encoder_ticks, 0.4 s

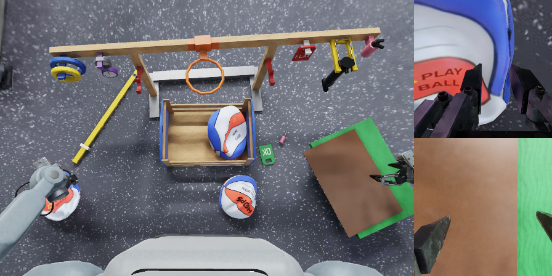R joints -89 26 47 64 16 -19 -65, 280 -633 190, 25 26 -93, 46 -88 -12, 90. L joints 85 -24 -12 -91 -113 24 -49, 235 543 86, 3 24 -97, 62 -77 -17, 26. Camera 155 -8 1213, 24 1 -97, 0 -100 -1
1033,2339,2579,2775,2232,1829,1310,90,3012,1772,1917,1017,758,2319,1490,26

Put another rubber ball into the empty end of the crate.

1033,2339,2579,2775,2232,1829,1310,90,3082,1849,1865,946,691,2291,1473,0
